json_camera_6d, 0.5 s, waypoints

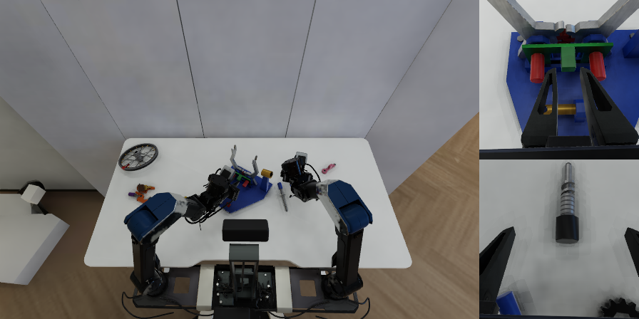R 239 53 1052, 17 -24 96, 98 16 -13, 96. L -19 88 995, 48 -32 82, 84 44 -31, 23. Camera 951, -1 -57 -82
{"right": {"position": [0.239, 0.053, 1.052], "rotation": [0.124, -0.957, -0.262, 0.978, 0.162, -0.130], "gripper": 0.096}, "left": {"position": [-0.019, 0.088, 0.995], "rotation": [0.263, -0.839, -0.477, 0.840, 0.443, -0.315], "gripper": 0.023}}

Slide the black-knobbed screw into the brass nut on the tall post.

{"right": {"position": [0.240, 0.055, 1.066], "rotation": [0.125, -0.952, -0.280, 0.977, 0.167, -0.133], "gripper": 0.043}, "left": {"position": [-0.035, 0.089, 0.988], "rotation": [0.123, -0.924, -0.362, 0.892, 0.263, -0.368], "gripper": 0.079}}
